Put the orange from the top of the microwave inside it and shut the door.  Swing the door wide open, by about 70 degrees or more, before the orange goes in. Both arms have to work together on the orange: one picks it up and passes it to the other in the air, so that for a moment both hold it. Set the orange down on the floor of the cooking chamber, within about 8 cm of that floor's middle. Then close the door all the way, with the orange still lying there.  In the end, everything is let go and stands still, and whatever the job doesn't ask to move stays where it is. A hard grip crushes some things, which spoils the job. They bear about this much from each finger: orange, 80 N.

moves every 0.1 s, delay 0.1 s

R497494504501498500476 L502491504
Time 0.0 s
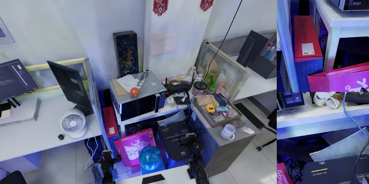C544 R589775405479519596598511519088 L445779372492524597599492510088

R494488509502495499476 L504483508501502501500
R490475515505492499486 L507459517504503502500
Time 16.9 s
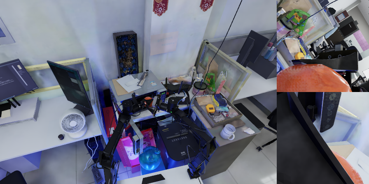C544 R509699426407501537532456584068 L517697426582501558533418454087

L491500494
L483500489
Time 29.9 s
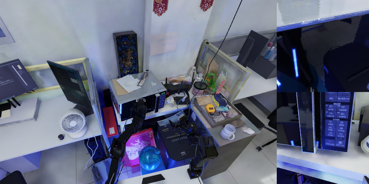C544 R569762439440504580580500560088 L498741456493530595600503507003

L505489465503502498500
L503493474
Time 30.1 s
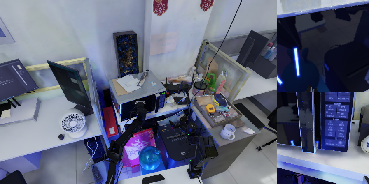C544 R569762439440504580580500560088 L498740449493529596600503506003

L502494481
L503495489
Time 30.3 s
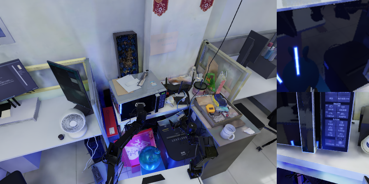C544 R569762439440504580580500560088 L498740445493528596600502506003

L504495494
L505495497
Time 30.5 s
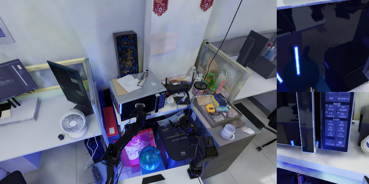C544 R569762439440504580580500560088 L498739444493528596600502507003

L505495497
L505495497
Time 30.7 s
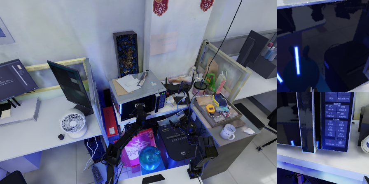C544 R569762439440504580580500560088 L498739444493528596600502506003

L503496498
L502497499
